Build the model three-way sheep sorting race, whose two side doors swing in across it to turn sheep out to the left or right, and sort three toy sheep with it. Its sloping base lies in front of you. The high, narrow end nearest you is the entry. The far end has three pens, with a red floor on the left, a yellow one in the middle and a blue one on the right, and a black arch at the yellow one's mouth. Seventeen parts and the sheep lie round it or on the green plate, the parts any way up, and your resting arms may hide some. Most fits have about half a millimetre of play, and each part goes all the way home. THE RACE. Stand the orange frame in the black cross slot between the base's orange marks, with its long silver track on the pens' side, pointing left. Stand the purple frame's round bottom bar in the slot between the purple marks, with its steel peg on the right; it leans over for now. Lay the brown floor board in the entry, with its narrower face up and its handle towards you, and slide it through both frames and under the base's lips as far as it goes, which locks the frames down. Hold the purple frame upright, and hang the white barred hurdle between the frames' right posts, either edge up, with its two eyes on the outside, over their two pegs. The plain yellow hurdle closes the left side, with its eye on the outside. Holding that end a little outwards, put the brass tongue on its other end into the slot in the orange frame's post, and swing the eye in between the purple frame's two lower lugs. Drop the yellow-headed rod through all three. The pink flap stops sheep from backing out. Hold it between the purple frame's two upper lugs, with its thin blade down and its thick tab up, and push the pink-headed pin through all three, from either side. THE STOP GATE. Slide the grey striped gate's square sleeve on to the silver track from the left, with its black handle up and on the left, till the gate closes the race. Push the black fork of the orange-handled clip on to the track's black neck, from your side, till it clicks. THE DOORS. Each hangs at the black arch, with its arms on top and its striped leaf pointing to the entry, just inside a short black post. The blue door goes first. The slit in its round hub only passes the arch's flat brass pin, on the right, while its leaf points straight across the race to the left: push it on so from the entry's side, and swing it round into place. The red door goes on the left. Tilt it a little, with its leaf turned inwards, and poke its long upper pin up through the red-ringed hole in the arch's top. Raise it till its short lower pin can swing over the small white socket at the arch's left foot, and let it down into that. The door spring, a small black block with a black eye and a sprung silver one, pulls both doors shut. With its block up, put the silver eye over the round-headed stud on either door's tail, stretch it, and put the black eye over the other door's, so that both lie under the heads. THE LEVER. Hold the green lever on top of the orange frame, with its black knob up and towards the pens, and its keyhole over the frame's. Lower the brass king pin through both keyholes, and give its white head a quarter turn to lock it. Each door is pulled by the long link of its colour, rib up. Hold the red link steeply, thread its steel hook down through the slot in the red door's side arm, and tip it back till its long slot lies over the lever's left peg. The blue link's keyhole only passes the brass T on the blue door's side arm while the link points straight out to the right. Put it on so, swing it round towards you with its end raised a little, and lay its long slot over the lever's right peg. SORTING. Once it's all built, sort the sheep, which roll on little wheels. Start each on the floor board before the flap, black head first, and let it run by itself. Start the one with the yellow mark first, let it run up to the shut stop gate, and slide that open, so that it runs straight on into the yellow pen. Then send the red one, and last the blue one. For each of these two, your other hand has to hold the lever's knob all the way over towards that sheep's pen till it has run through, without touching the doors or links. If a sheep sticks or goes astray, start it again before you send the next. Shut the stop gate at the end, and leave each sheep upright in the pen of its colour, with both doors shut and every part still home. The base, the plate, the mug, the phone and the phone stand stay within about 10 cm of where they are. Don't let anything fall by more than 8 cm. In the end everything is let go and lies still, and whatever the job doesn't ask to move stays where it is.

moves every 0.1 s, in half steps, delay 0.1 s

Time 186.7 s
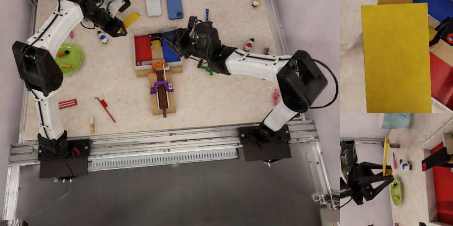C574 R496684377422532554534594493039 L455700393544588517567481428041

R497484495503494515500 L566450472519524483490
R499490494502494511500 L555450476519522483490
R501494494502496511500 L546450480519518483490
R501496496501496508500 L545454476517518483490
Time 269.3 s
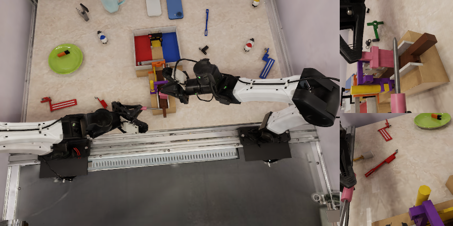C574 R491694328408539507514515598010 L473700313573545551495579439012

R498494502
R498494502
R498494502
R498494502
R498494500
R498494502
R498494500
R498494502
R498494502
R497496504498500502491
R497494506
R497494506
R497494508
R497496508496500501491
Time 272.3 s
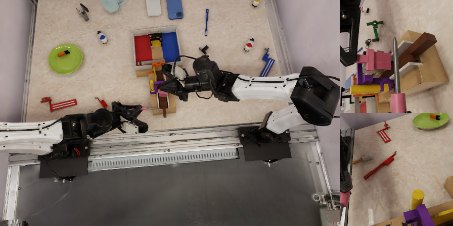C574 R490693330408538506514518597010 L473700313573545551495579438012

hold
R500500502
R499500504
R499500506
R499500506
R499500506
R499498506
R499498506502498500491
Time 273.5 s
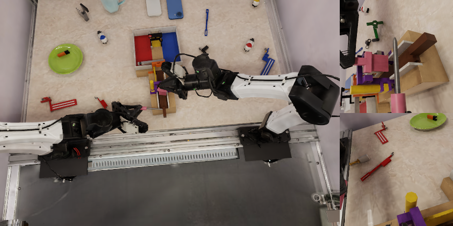C574 R490693333408538507515519597010 L473700313573545551495579438012

R496502499
R495500495
R495500493
R494500491
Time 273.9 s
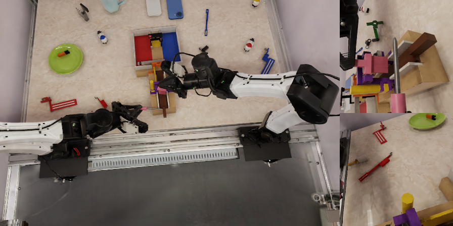C574 R490694333408539507516519597010 L473700313573545551495579438012

R492498488504494501491
R493498493504494501491
R495498495504494501491
R497498495504494501491
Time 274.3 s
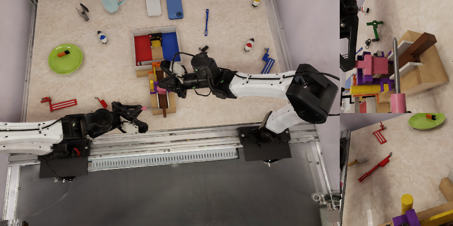C574 R489694334408539507516519597010 L473700313573545551495579438012

R499500494504494501491
R498498491504492501491
R498498491504492501491
R498498491504490501491
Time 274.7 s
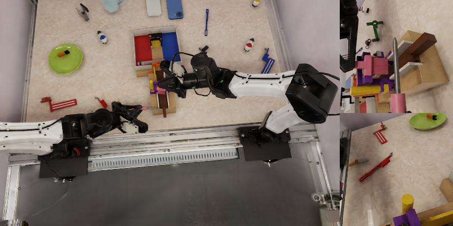C574 R489694333408539506515519597010 L473700313573545551495579438012

R499498494504490501491
R499498494504490501491
R501500496502492500491
R500500498502492502491
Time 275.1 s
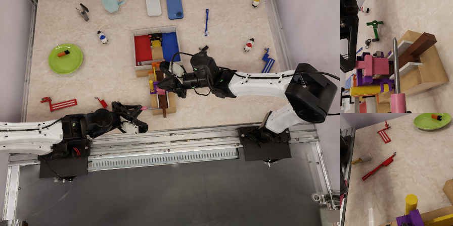C574 R489694333408538503511518598010 L473700313573545551495579438012

R500500498500494502491
R500500498500492502491
R498498498502490502491
R500496502502488502491
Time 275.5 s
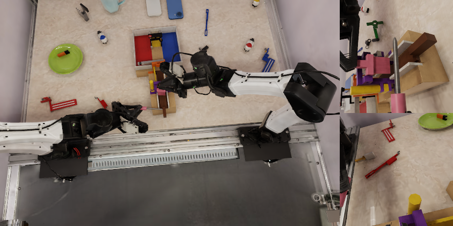C574 R489694332407538499506518598010 L473700313573545551495579438012

R499498504502488502491
R501498504500490502491
R502500502500492502491
R500500498500490502491
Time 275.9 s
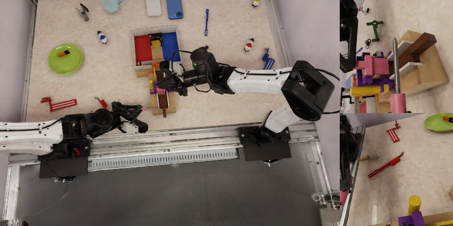C574 R489694333407537495501518598010 L473700313573545551495579438012

R501500496500490502491
R501500496500488502491
R503502496500486502491
R502502500500486502491
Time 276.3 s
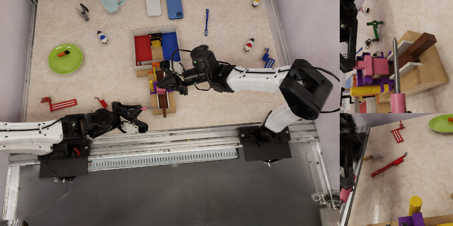C574 R489694333407536490496517598010 L473700313573545551495579438012

R501502504500486500491
R501502504500490500491
R501502504
R504502503
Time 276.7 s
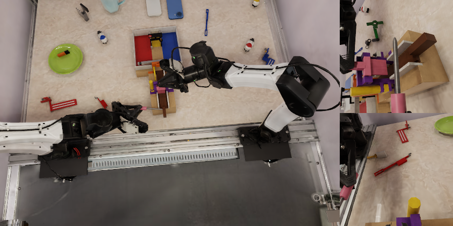C574 R489694334408535485491517598010 L473700313573545551495579438012

R504502503
R503504505
R503504505
R503506505
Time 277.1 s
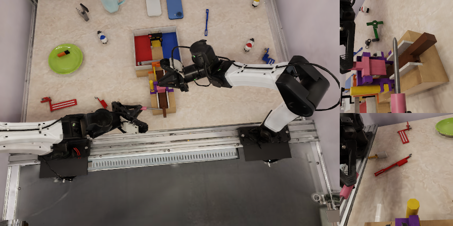C574 R489693334407534484489516598010 L473700313573545551495579438012

R503506507
R503506505
R502506502
R502506500
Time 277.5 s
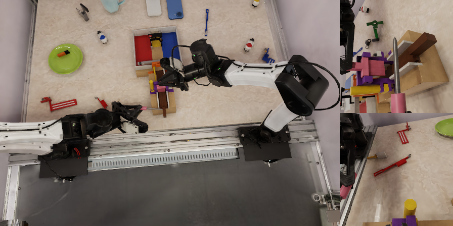C574 R489693335407534484489516598010 L473700313573545551495579438012

R502506500
R502506500
R502506500
R502506500
hold
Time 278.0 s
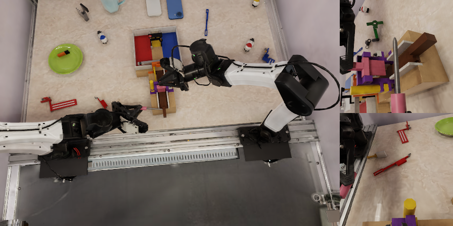C574 R489694335408535484489517598010 L473700313573545551495579438012

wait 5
R500500498
L481504525500496500490
L464506550498492500490
L465506546498492500490
L459506547500492498490
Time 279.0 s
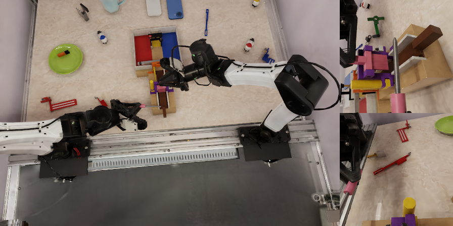C574 R489694335408535484489517598010 L471701317571545554498578437012

L463506536500494498490
L469508527
L468502531502494498490
L473500524503498496490
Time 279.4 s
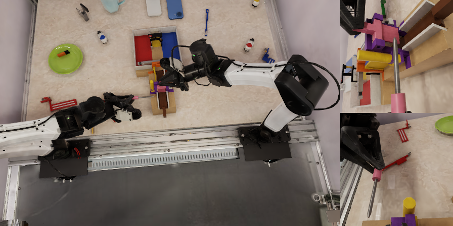C574 R489694335408535484489517598010 L465702325568546558503577436012

L478500520
L478500522505496497490
L487494518505498495490
L487492518505496495490
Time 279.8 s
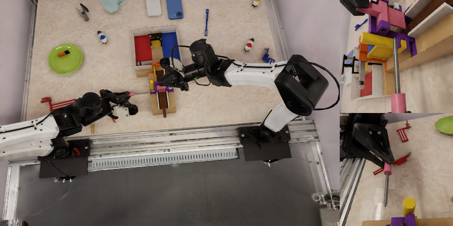C574 R489694335408535484489517598010 L461703328566546560505577436012

L489490514505498495490
L500490512505498495490
L508492510505500495490
L510494510505500497490
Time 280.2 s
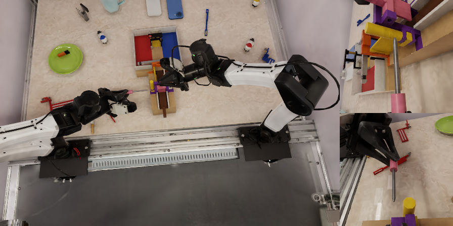C574 R489694335408535484489517598010 L460703330564546561507577436012

L515496507
L517492505
L520486504507502495490
L517480505507502495490
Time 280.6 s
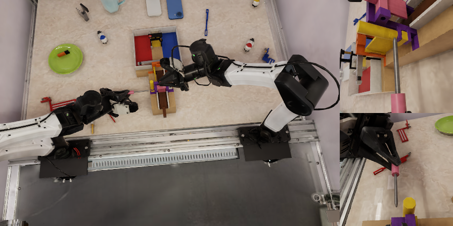C574 R489694335408535484489517598010 L460706330564548561505576435012

L515476507507500493490
L513474508507500493490
L511474508507500493490
L511474508507500493490
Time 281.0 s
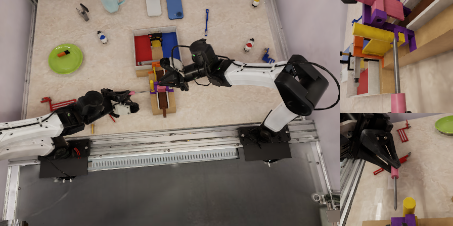C574 R489694335408535484489517598010 L461706330564548560505576435012

L511474508507500493490
L511474508507500493490
L507480505505500495490
L504490503
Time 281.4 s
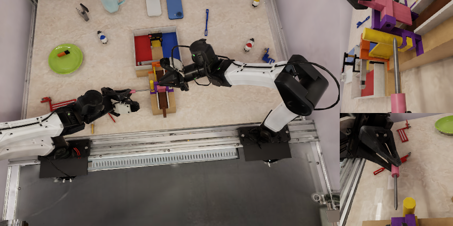C574 R489694335408535484489517598010 L462704331565545561507577437012

hold
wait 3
L500502498
L502502498
hold
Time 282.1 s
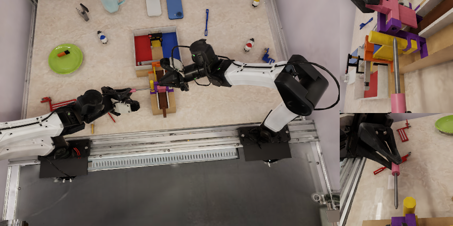C574 R489694335408535484489517598010 L463703331565544562507578437012

hold
L502502502
L502500502
L504500503
L504500501
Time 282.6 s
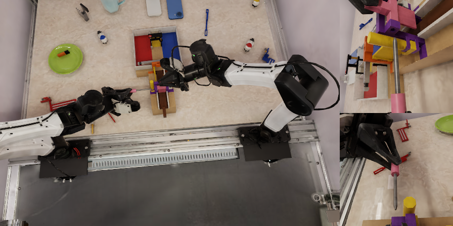C574 R489694335408535484489517598010 L463703331565544562507578437012

L504500501
L504500501500498502490
L506500501
L508500501
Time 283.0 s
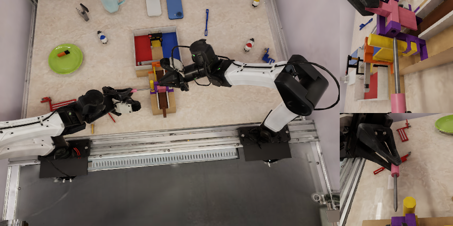C574 R489694335408535484490517598010 L464702331565544562507578438012

L508504499
L504504501
hold
hold
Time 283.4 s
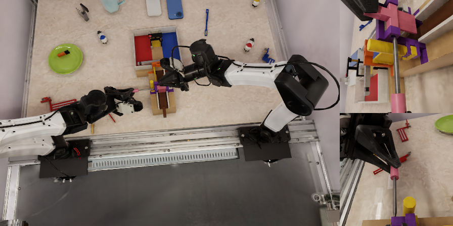C574 R489694335408535484490517598010 L465703331565544562506578438012

hold
hold
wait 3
L500500502
L499500504
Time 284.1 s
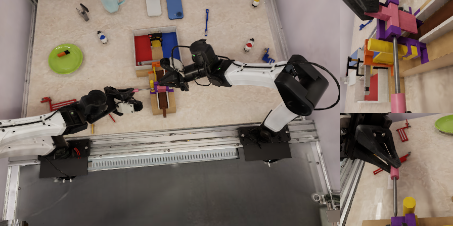C574 R489694335408535484490517598010 L465702331565544562507578438012

hold
hold
L500502498
L501502496
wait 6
L500502500
L502502500502500500490
hold
hold
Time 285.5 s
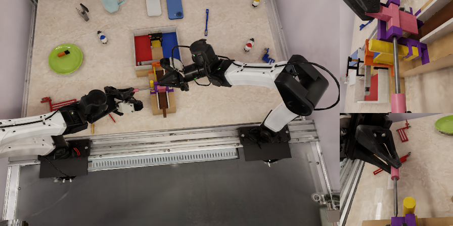C574 R489694335408535484490517598010 L465702331564544562507578438012

L502500500
L504500499
L504500499
L504500499
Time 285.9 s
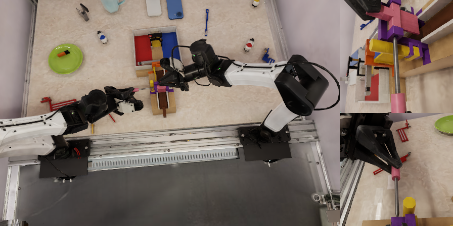C574 R489694335408535484490517598010 L465702332564544563507578438012

L506498499
L506498501
L508498501
L510496502
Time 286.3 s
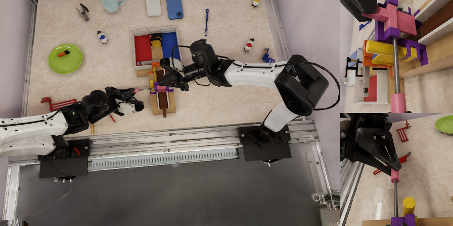C574 R489694335408535484490517598010 L466703331564544563507578438012

L508496501
L506496499
L504496499
L504498499
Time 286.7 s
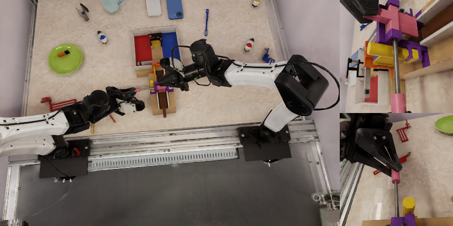C574 R489694335408535484490517598010 L467703332564544563507578438012

L504498499
L502498500
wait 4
L500500500
L502500500
hold
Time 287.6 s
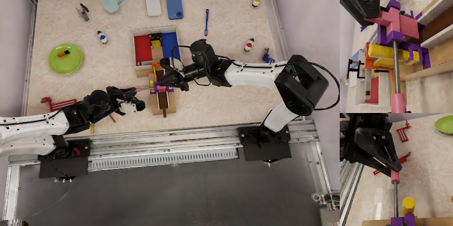C574 R489694335408535484490517598010 L467702332564544563507578438012

hold
L502500500
L504500501
L504500501
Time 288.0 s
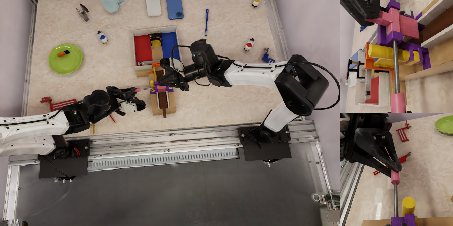C574 R489694335408535484490517598010 L467702332564544563507578438012

L504500499
L504500499
L506498499502500498490
L506500499
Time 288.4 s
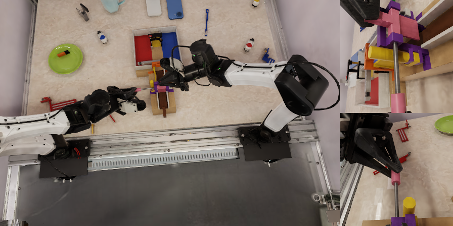C574 R489694335408535484490517598010 L468702332564544563507578438012

L508498499
L508498499
L510498500501498496490
L508500499
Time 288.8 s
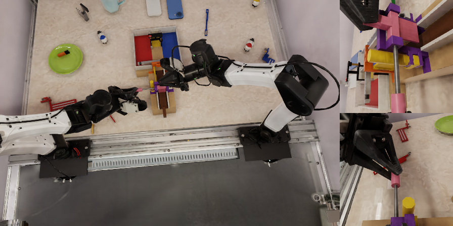C574 R489694335408535484490517598010 L469703332564544563506578438012

L508500499
L507500497
L505500497
L504500499
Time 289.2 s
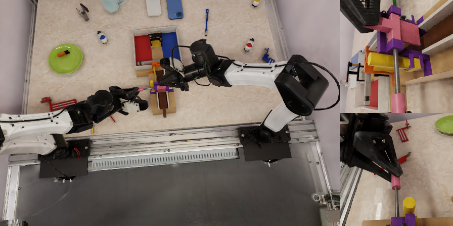C574 R489694335408535484490517598010 L469703332564543563508578438012

L502500498
hold
hold
hold
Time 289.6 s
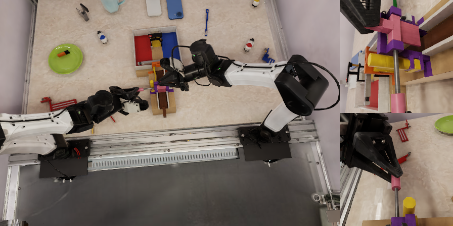C574 R489694335408535484490517598010 L470703332564543563508578439012

L502500498
hold
R500500500500500502514 L504500499
R500500500500500502508
R500500500500500502507
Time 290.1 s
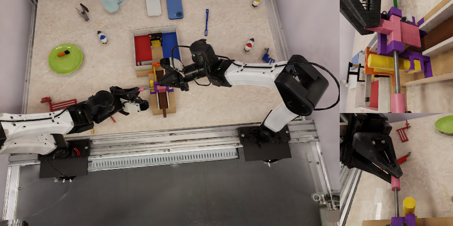C574 R489694335408535484490517598015 L470703332564543564508579439012

L502498500
L504498501
L504498501
L506498501
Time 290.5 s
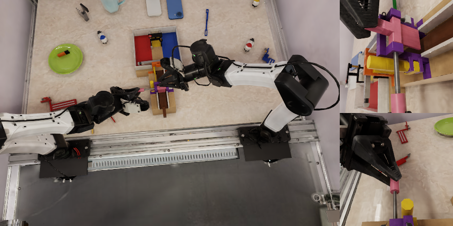C574 R489694335407534484490517598017 L470703332565543563508578439012

L506498503
L508496503
L509496504
L512496502
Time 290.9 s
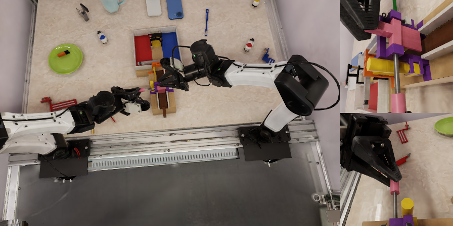C574 R489694335407534484490517598017 L471703332565543563508578438012

L514496503
L514496503
L511498504502500500490
L511498504
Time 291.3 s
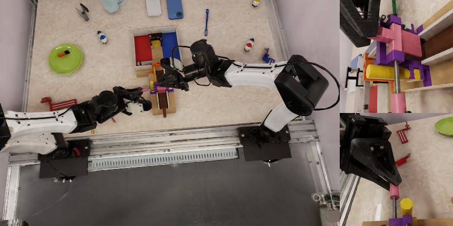C574 R489694335407534484490517598017 L473703332565543563508578438012

L513498505
L513498505
L513498505500502500490
L509498504
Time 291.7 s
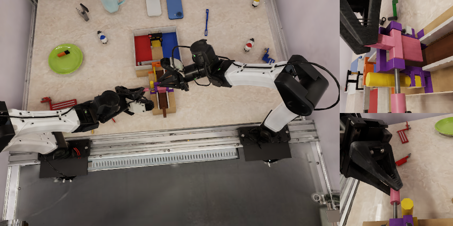C574 R489694335407534484489517598017 L475703332565542563508579439012

L508498503
L508498503
L508498503
L508498501
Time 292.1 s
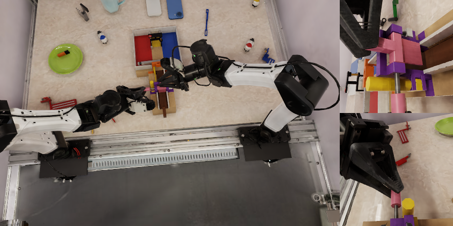C574 R489694335407534484489517598017 L476703332565542563508579439012

L508498501
L510498502
L510498502
L510498502
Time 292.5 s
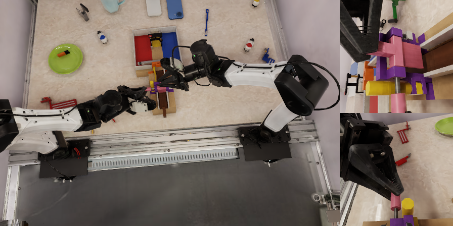C574 R489694335407534484489517598017 L477703332566542562508579439012

L512498502
L514498503
L516498503
L516498501
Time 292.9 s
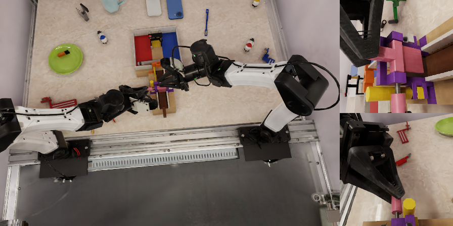C574 R489694335407534484489517598017 L478703333565542563508579439012

L520498500
L518498499
L514498499
L511498498
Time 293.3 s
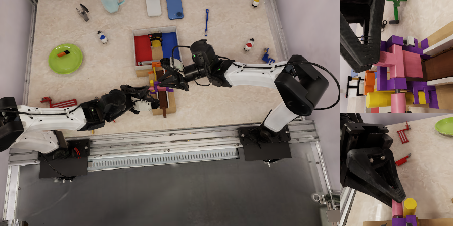C574 R489694335407534484489517598017 L480703333565542564508579439012

L506498499
L506498499
L506500499
L504498499
L504498499
hold
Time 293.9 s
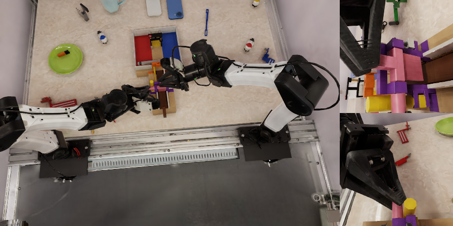C574 R489694335407534484489517598017 L480703333565542563508579439012

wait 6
L500500498
L498502500500500500490
hold
hold
L498502500500500500514
L498502500500500500512
L498502500500500500511
L495502503
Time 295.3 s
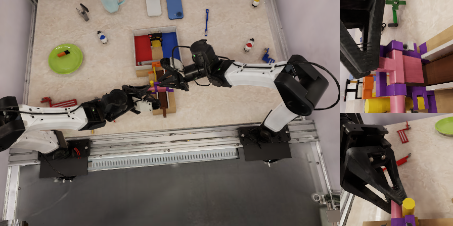C574 R489694335407534484489517598017 L481703333566542562508578438023

L493502505
L493502505
R528490505 L479508484496500509500
R555480510 L464516461491506515500
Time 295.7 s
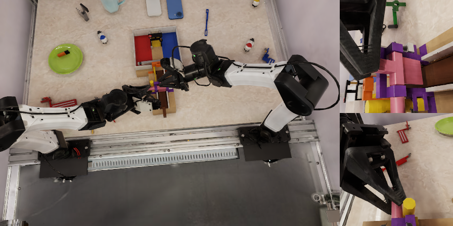C574 R489694335407534484489517598017 L481703333566542562508578438023

R573472513 L455520445487508518500
R556464506 L458500441476516518500
R530466493506494503500 L461490446464522518500
R511484486502492500500 L469482449454528518500
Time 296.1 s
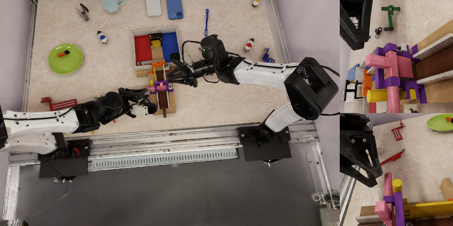C574 R498691339407534486492518598017 L478699326569548555501575434023

R506494487 L475468451448532515500
R504490489 L471464446443534514540
R502488490 L467468439438534515540
R501486494 L463464457439528509537
